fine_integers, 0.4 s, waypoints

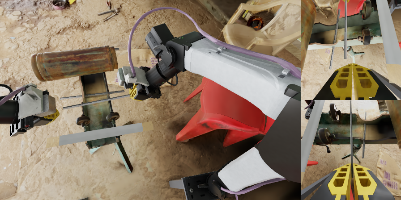R 307 -73 847, -4 65 -76, 99 11 5, 4. L 266 159 855, 17 -62 -76, -98 -9 -15, 0. Camera 55 -50 1278, 46 -15 -88, -17 -98 8
30687,-7270,84716,-16877,-19219,-6813,372,26588,15911,85532,19179,-18406,8426,0

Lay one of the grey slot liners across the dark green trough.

29954,-7320,85043,-16920,-19106,-6934,0,25971,15569,85493,18976,-18208,8578,0
